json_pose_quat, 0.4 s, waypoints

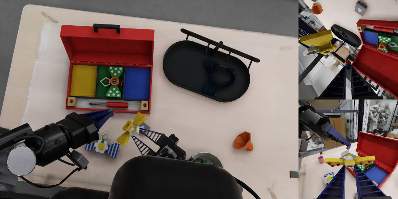R 230 60 190, 50 86 -9, 86 -50 0, 22. L 271 142 205, 53 -66 -53, 30 74 -61, 11. Camera 137 10 1222, 18 2 -98, 14 -99 0
{"right": {"position": [0.230, 0.060, 0.190], "rotation": [0.337, -0.638, -0.368, -0.587], "gripper": 0.022}, "left": {"position": [0.271, 0.142, 0.205], "rotation": [0.323, 0.041, 0.874, -0.361], "gripper": 0.011}}

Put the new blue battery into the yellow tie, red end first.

{"right": {"rotation": [0.337, -0.639, -0.367, -0.586], "gripper": 0.000}, "left": {"position": [0.262, 0.130, 0.218], "rotation": [0.343, -0.058, 0.853, -0.390], "gripper": 0.000}}
